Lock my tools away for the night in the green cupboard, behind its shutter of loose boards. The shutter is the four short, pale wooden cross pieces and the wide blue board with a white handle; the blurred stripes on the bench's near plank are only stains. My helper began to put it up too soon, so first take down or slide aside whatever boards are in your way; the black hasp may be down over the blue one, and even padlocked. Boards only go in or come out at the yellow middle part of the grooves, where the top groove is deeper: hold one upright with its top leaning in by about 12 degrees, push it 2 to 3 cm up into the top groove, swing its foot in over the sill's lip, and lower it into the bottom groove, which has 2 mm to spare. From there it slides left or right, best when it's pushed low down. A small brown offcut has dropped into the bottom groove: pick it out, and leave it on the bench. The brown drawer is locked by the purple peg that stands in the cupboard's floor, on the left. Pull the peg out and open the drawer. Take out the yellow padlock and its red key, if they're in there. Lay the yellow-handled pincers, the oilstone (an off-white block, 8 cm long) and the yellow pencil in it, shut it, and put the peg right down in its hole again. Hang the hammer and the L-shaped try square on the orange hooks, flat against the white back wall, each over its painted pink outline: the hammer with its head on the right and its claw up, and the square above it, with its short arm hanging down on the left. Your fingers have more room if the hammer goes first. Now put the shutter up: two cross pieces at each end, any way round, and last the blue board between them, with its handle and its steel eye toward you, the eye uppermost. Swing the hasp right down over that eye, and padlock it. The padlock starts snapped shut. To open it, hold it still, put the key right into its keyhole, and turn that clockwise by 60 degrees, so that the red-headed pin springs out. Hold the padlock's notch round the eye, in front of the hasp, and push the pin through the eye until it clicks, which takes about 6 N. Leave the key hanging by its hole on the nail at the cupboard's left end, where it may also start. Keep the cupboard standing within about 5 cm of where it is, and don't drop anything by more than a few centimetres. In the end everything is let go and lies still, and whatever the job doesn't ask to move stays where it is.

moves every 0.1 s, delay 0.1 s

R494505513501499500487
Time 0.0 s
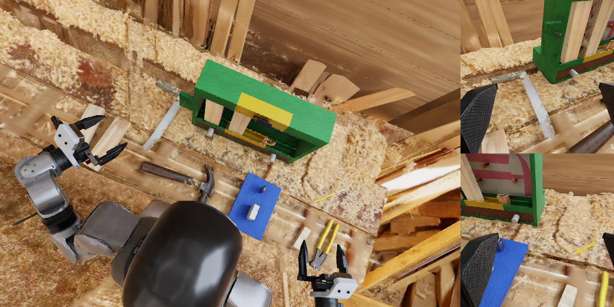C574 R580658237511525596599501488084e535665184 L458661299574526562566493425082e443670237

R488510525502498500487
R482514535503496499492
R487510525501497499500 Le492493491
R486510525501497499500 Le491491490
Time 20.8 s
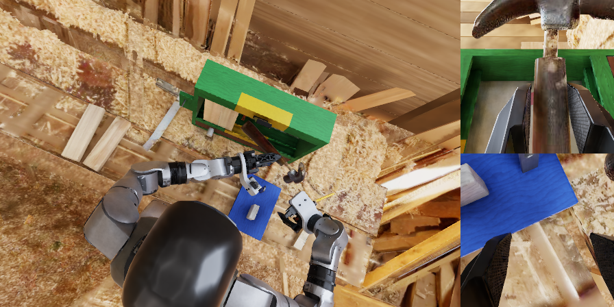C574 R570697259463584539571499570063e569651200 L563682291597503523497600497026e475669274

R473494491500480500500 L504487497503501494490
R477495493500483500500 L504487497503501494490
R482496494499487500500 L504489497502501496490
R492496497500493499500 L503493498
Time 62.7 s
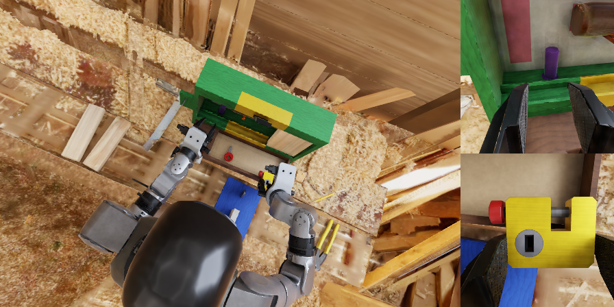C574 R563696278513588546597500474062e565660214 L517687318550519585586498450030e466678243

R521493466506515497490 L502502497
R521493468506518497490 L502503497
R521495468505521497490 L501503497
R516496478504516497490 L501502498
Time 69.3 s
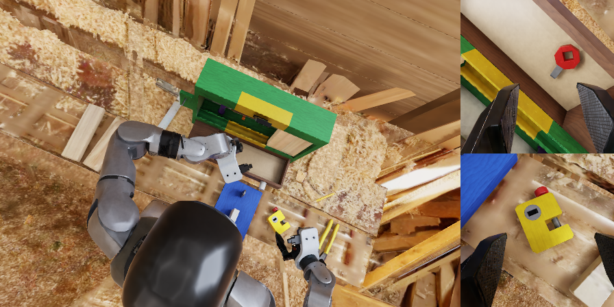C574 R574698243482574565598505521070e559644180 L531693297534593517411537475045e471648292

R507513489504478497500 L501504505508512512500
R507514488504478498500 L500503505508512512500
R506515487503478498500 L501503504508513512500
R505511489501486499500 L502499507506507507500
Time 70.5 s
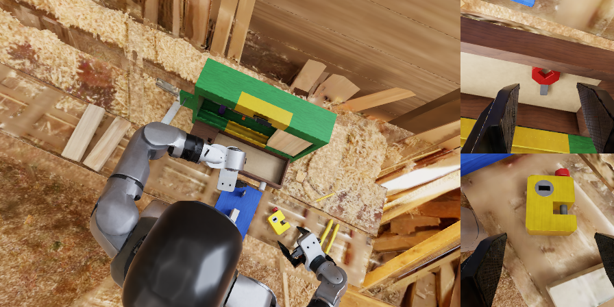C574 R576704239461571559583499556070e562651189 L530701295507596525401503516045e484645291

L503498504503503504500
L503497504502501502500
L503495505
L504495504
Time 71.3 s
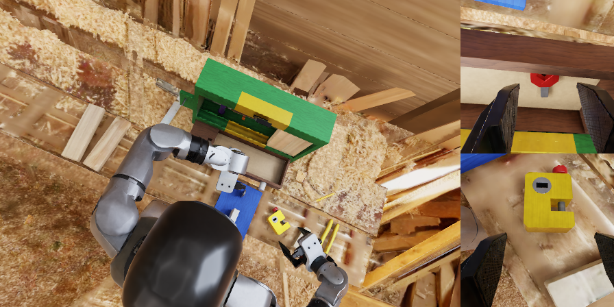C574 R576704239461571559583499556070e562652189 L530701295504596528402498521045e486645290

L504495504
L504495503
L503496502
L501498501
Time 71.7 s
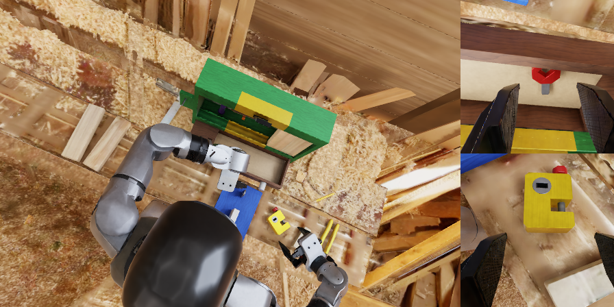C574 R576704239461571559583499556070e562652189 L531700295505596527402499519045e486644290

hold
hold
hold
R497507504 L500505502
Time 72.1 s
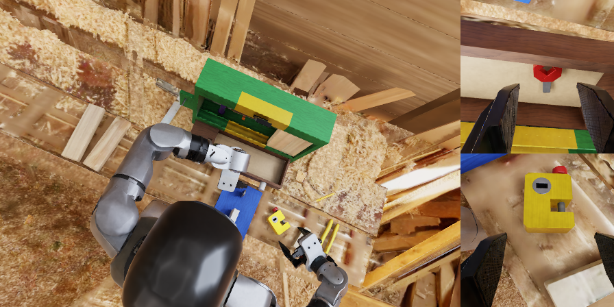C574 R576704239461571559583499556070e562653189 L531700295505596527402499519045e486645290

R495513508499500501500 L500511503
R493518509497500502500 L499516504500499500500
R492520508496501502500 L498519503
R493517506496501501500 L498518503
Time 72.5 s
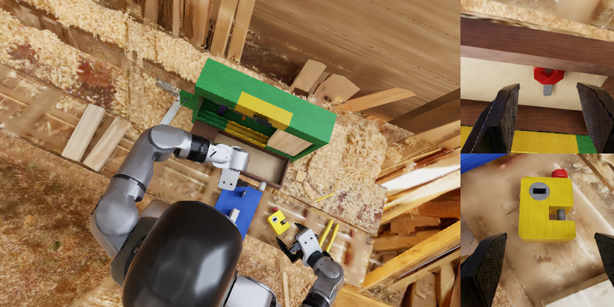C574 R575708243460571558583501556070e562655191 L531703297505596527402500518045e486646290

R494514505 L499516503
R496508502 L497512500
R497505500 L497508498
R499502499499500500460 L497505498500500502460
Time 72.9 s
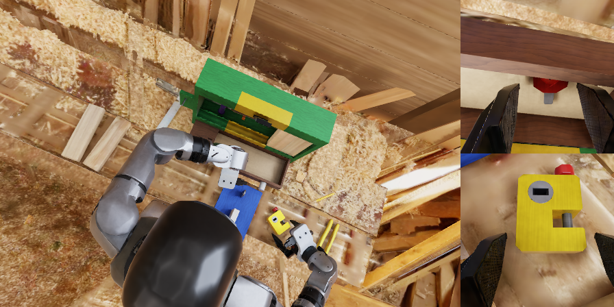C574 R574711244461572557583502555070e562657193 L531706298505596528401501517045e487647289

R498502499499499501460 L497505498500500502460
R498502499500499501460 L497505498500500501468
R498502499500500500460 L497505498500500501474
R498501499500500500460 L497504498500501501474
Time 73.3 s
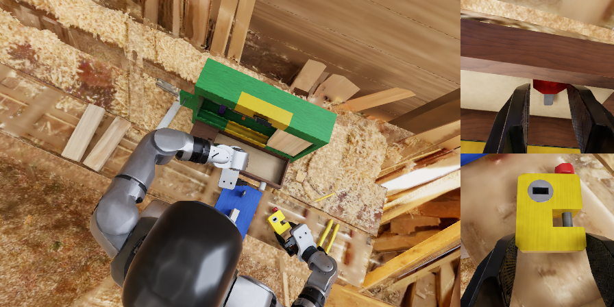C574 R574711244460572557583502556051e562657193 L531706298505596528401500517028e487647289

R499501500499500500460 L497504498500501501474
R499501499 L497504498
R499501499 L497504498
R499491501 L497496498
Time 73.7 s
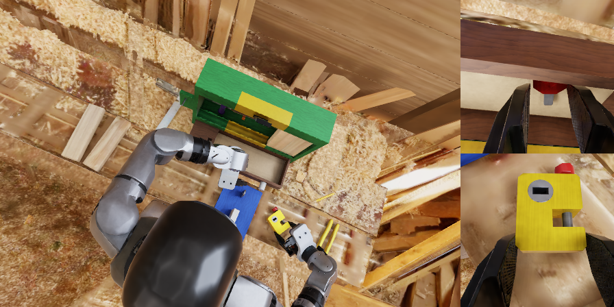C574 R573711244460572557583502555051e562656193 L532706298506596529402500518028e487647289

R498481503 L497489498
R498472506 L497482498
R501465513503500500490 L501476498
R503463515504500499490 L504474498
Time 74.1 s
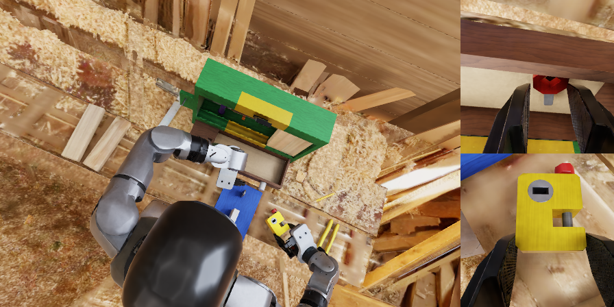C574 R572706244459573554583505555051e563652190 L530703297504596528402498518028e486645290

R502463513504500499490 L504473499
R502473510504500499490 L503481500
R502483508504500499490 L504488500e501490502
R503491506503500499490 L504494500e503493501
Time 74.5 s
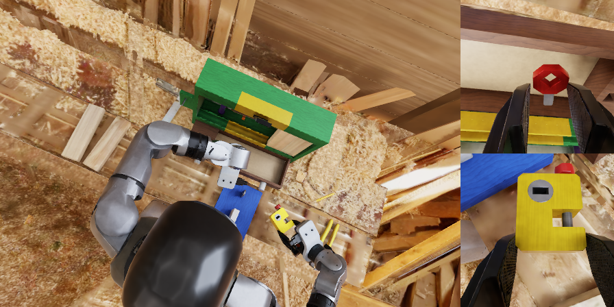C574 R572698246459573555583505555051e564649188 L530697297504596528402499518028e485643291

R504493505 L502495501
R504493505503500499490 L501497500
R504493505503500499490 L502496501
R503494504 L503497501
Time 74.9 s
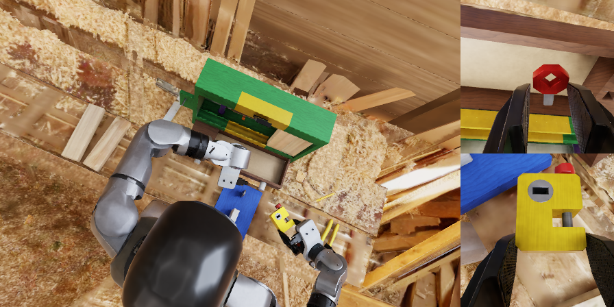C574 R572698246459572556583504555051e564648188 L530697297504596528402499518028e485641292

R502496503 L502498501
R501498502 L501499501
hold
hold
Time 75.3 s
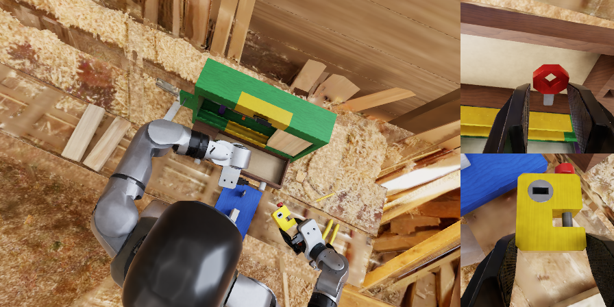C574 R573697247460572557583503555051e564648188 L530696297504596528402499518028e484641292

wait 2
R498497504504496496490 L499495495496498493490
R495494509508493493490 L498490490492496486490
R493492513511490490490 L498487485489495481490
R491492514511490490490 L501487480488496479490
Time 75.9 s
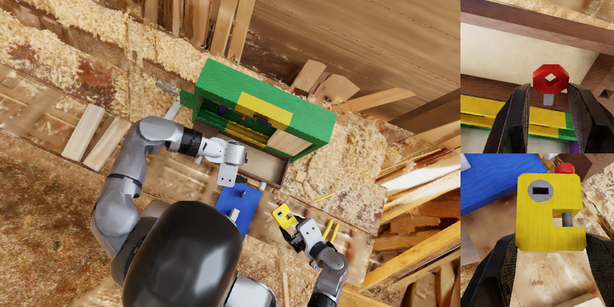C574 R572695250460570560579494560051e564649188 L529694296515596523402512513028e478642293

R490493513511490490490 L502486480488496478490
R490492514512490490490 L501486481487496478490
R490492514512490490490 L502485481488496478490
R490492515512490490490 L502485480488496479490
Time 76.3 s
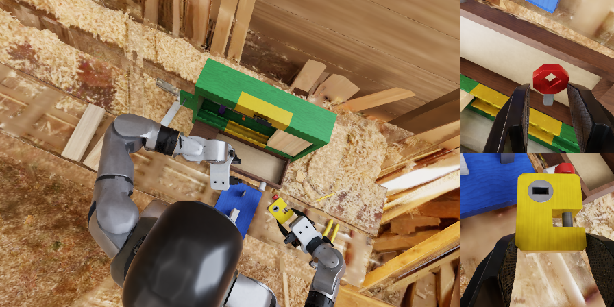C574 R569693253461567564570477567051e563650188 L528690291537592511407537503028e467644293

R490492515512489490490 L503485480488496478490
R489493515512489490490 L503486481488497478490
R488494515512489491490 L503486481488497478490
R488495514511490491490 L503486480488497479490
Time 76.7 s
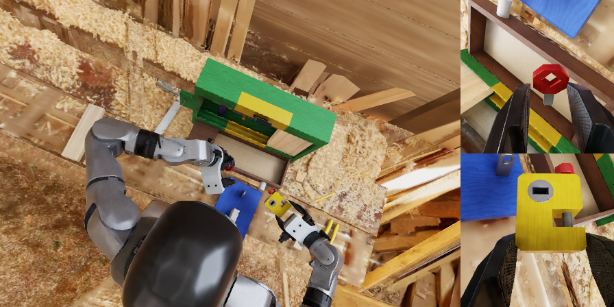C574 R567690258461563567559461571051e563652190 L528687286556583503418556492028e458646291

R487494515512490491490 L503486479487497479490
R488495514511490491490 L504487479487497479490
R486494515512489491490 L505487479487497479490
R486495515512489491490 L506488478487497479490e484517482
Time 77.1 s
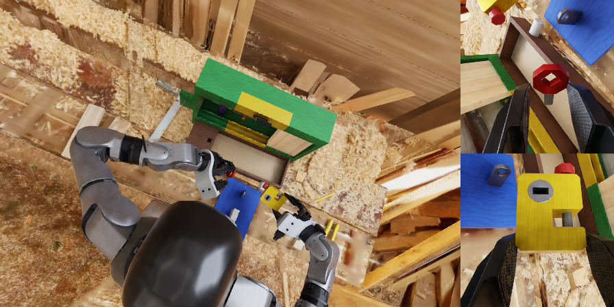C574 R563687263459557571543444571051e563654192 L529684280576564495437574476028e450650286

R485497515512490491490 L507490478487497479490e487519481
R484497516512490491490 L508490478488497478490
R483497516511490491490 L509490479489497478490
R482498516511490491490 L509492478487497479490
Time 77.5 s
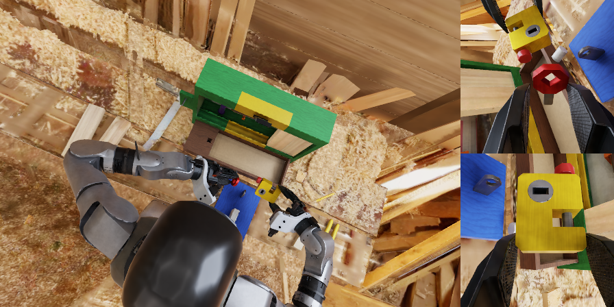C574 R559686268456553573527430566051e563657196 L531681274590542492458582461028e446656281

R482499515511490492490 L509494479488497481490
R483499514510491493490 L507497480489497484490
R486499512508493495490 L505499482491498487490
R490500508505496497490 L502500486494500492490
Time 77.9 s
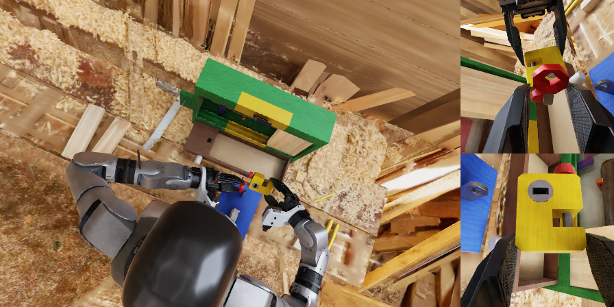C574 R555686272454549574514422561051e563659199 L535679270597524494476584451028e446661276

R491500507504496498490 L503501489495500493490
R491499507504496499490 L504502490495499494490
R490498507505496499490 L504503490495499494490
R491499506505497499490 L503504490496499495490
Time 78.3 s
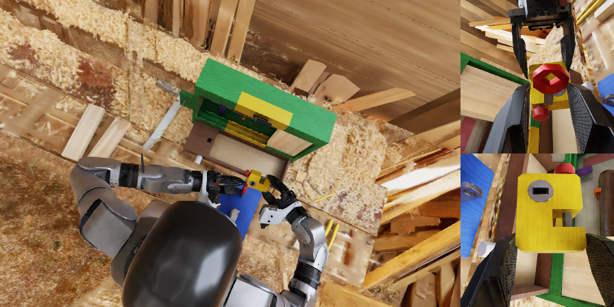C574 R553686274453548574507419558051e563660201 L537679270599514497487583447028e448664274

R491499506504497499490 L503503490496499495490
R491498507504497499490 L503503489495499495490
R491498507504497499490 L503503489495499495490
R492498505504498500490 L501503489496501496490
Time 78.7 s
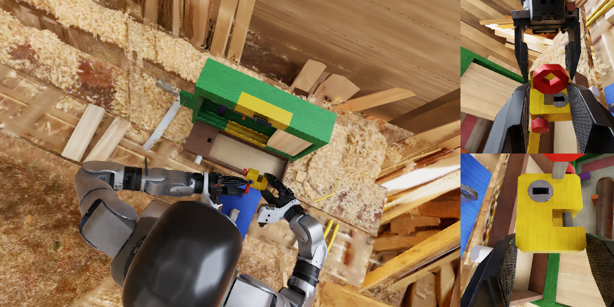C574 R552686276452547574503417555051e563661202 L539680270600508500494583444028e449666273

R494498504503498501490 L499502489497502498490
R495498503 L498502489497502500490
R495498503 L499501489497502500490
R495498503 L499501490498502500490
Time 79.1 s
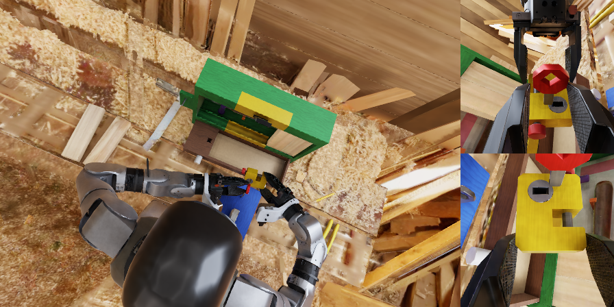C574 R552686276451547574502416554051e562661203 L539680269600506501495582443028e450666272

R495498503 L499500491
R496498502 L499500494
R498499501 L499500496
R499499501
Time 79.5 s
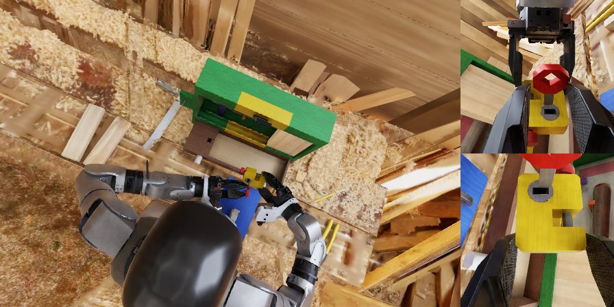C574 R551686276451545574503416553051e562661203 L539680267600506499494582442028e450667272

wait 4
L500501502
L499502504500500498490
L499502504
L499503505
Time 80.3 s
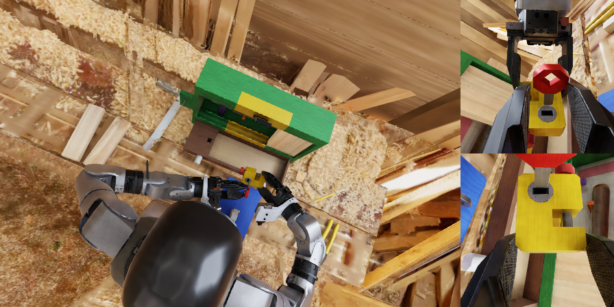C574 R550686277450545574503415553051e562661203 L538681267600505499495581442028e450667272

L500502506501499499490
L500502506
L500501505
L500500503
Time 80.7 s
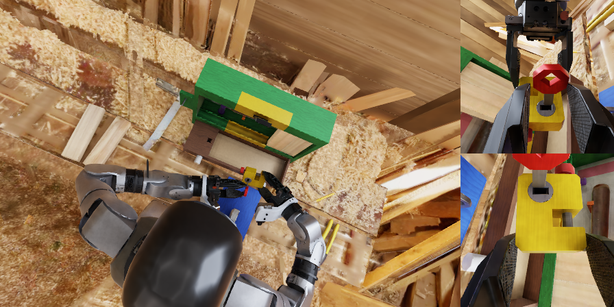C574 R550686277450545574503415553051e562661203 L538682268600504499496581442028e450667272

L500500503
L501500503
L501500503
L500500502
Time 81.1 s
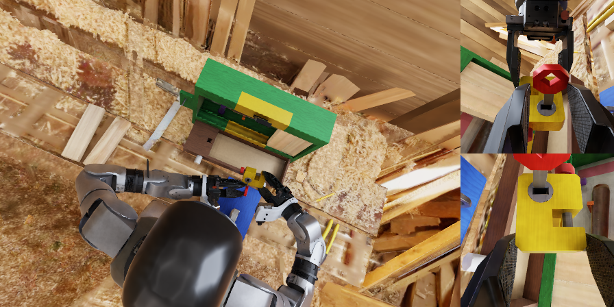C574 R550686277450545574503415553051e562661203 L538682268600504499496582442028e450667272

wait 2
L500500502
L501501504501499501490
L502502505
L502503506
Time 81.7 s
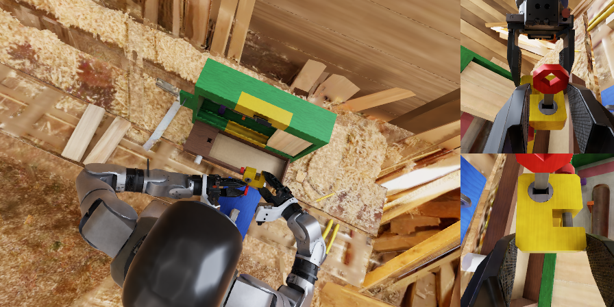C574 R550686277450545574503415553051e562661203 L538682269600504500496582443028e450666272

L501502504
L502502503
L502502504
L502502504
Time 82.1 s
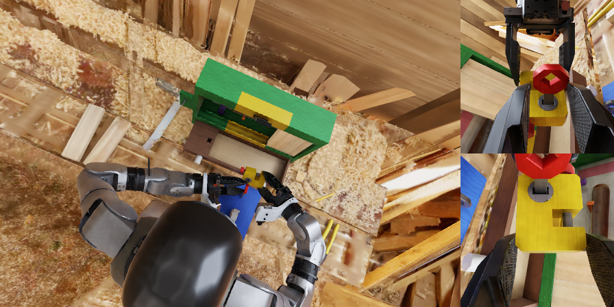C574 R550686277450545574503415553051e562661203 L539683270600505500495583444028e451666273

L501501504
L502502505
L502501504
L501500503
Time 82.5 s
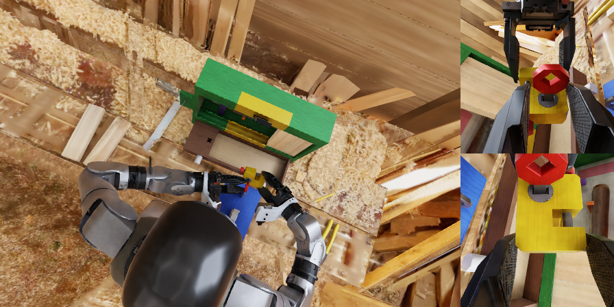C574 R550686277450545574503415553051e562661203 L539684271600505499495583444028e451666273

L500500502
L501500502
L501500502
L500500502
L500500502
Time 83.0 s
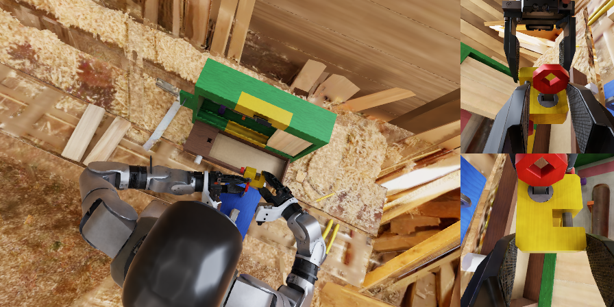C574 R550686277450545574503415553051e562661203 L539684271600505499496583444028e451666273

L500500502
hold
hold
L500500502501501504490
L501500502502504507490
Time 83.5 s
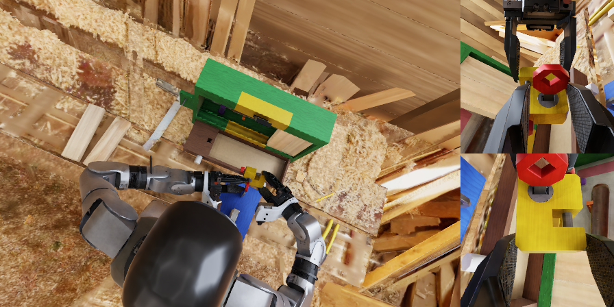C574 R551686277451545574503415553051e562661203 L539684271600505499495582443028e451666274

L500500502503505510490
L500501502503506510490
L500501502505508513490
L500501501506510516490
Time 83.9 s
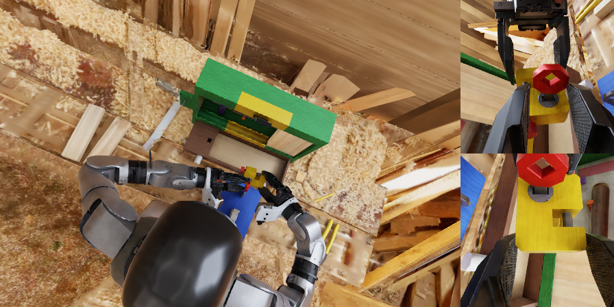C574 R551686277451545575503415553051e562661203 L539683272598518491480583448028e452663277

L500501501506511519490
L500500501506511519490
L500500501506511519490
L500501501506511518490
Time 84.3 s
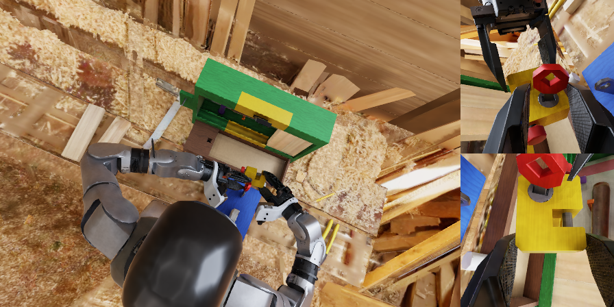C574 R551686277451545574503416553051e562661203 L539683272589540479455580460028e455658283

L500501501506511518490
L500501501506511518490
L500501501505511519490
L500501501505511519490
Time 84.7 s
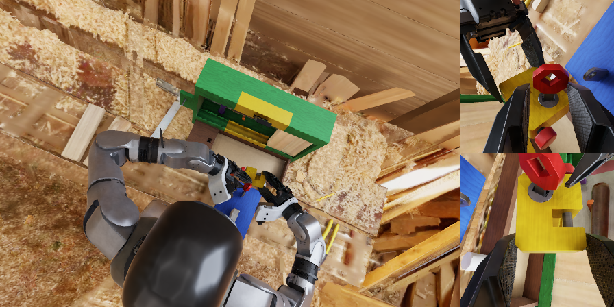C574 R551686277451545574503415553051e562661203 L539682273575560471433570474028e461653288

L500501501506511519490e525490508
L500501501506511518490e526490507
L500501503506511518490
R500498501 L500500503506512518490
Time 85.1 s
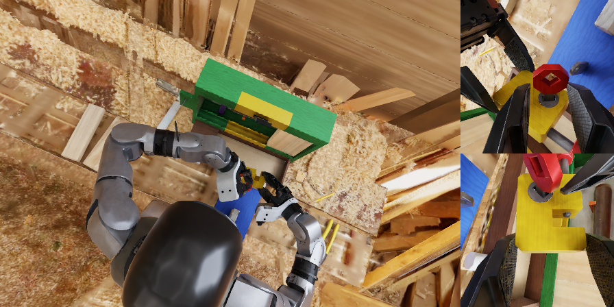C574 R550686276450545574503416553051e562661203 L539682273554577466417554489028e470649291

L500501503506512519490
L500501503507511519490
L500501503504507513490
L499501503502503506490
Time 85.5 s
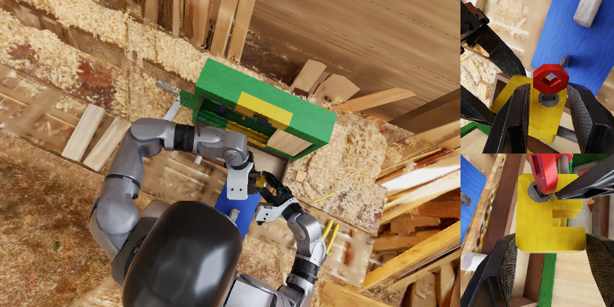C574 R551686277451545574503416554051e562661203 L540681273535587466408538503028e479644293

hold
hold
hold
hold
hold
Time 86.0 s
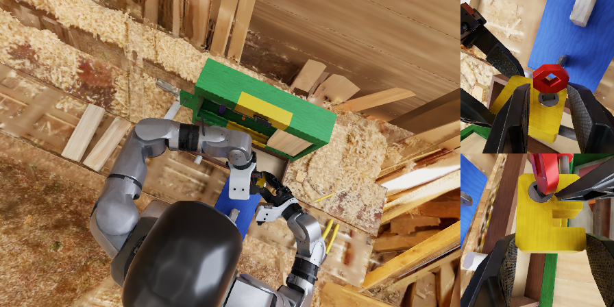C574 R551686276451546574503416554050e562661203 L540681273532588466407536505028e481643292

hold
L501501501501496496490
L501501500502493492490
L499498496501492490490
